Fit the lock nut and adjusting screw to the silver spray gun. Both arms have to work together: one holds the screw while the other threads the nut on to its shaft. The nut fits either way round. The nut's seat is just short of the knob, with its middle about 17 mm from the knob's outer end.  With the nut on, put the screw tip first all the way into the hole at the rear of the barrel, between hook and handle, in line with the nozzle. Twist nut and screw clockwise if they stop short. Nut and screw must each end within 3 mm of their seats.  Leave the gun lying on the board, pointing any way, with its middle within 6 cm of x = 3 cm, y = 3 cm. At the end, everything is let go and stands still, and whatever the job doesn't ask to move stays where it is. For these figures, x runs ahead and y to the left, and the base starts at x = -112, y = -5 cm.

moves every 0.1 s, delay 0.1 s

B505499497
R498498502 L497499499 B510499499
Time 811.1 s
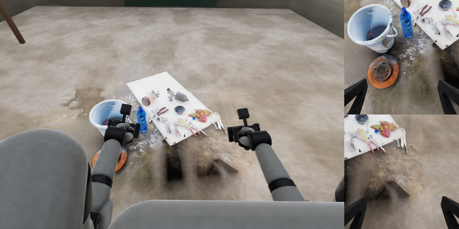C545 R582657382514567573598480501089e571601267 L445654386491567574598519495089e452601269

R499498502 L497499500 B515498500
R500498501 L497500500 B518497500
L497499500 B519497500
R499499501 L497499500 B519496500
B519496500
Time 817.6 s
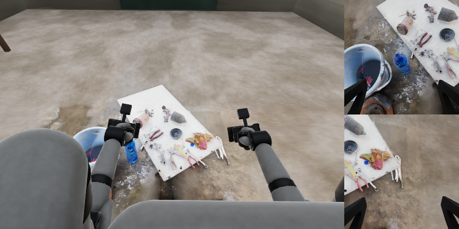C545 R579662380513567573598480501089e569606264 L442659383490567574598519495089e450606265

B519496499
B519496500
B519495500
B519495500
B520495500
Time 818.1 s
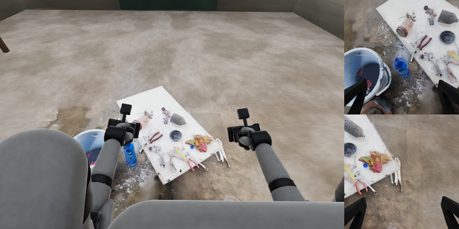C546 R585661381513567573598480501089e574606266 L448658385490567574598519495089e455605267

B520496500
B520496500
B519496500
B519496500
B519496500
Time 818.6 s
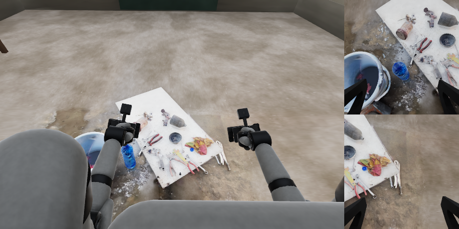C545 R581660379513567573598480502089e571605263 L444657381490567574598519496089e452604264

B519496500
B519496500
B519495500
B519495500
B519495500
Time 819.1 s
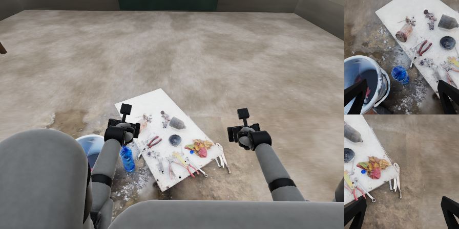C546 R584662383513567573598480502089e574606267 L447658385490567574598519496089e455605268

B519496500
B519496500
B519496500
B520496500
B520496500
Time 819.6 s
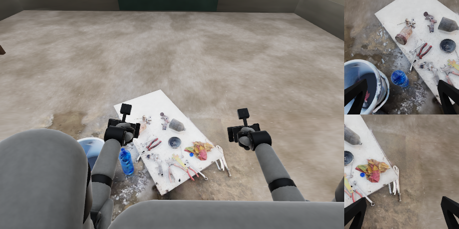C545 R582659385512567573598480503089e573604269 L445656386489567574598519497089e454603269

B520496500
B519495500
B519495500
B519495500
B519496500
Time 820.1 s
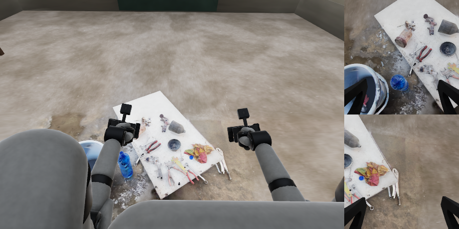C546 R583661381512567573598480502089e573606266 L446658383490567574598519496089e454605266

B519496500
B519496500
B519496500
B519496500
B519496500
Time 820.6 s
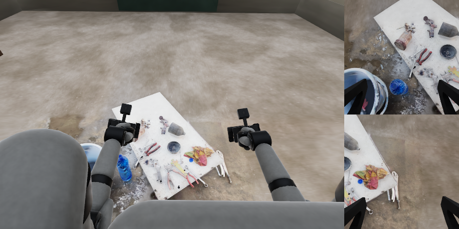C546 R584661374513567573598480501089e573606258 L447658378490567574598519495089e454605260

B519496500
B519495500
B519495500
B520495500
B520496500
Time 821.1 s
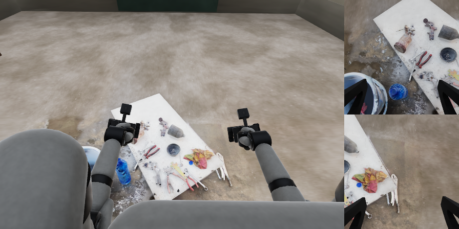C545 R580660382513567573598480501089e569604266 L443657385490567574598519495089e450604268

B520496500
B519496500
B519496500
B519496500
B519496500
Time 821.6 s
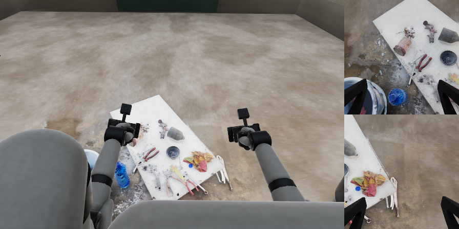C545 R586662383513567573598480501089e576606267 L449659386490567574598519495089e456606268

B519496500
B519495500
B519495500
B519495500
B519496500
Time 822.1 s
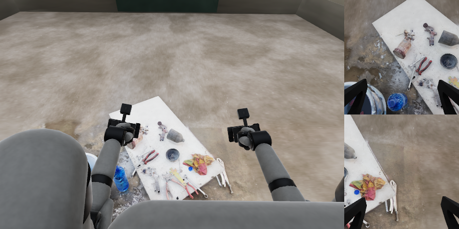C545 R584661384513567573598480501089e574606268 L447658387490567574598519495089e455605270

B519496500
B519496500
B520496500
B520496499
B520496500
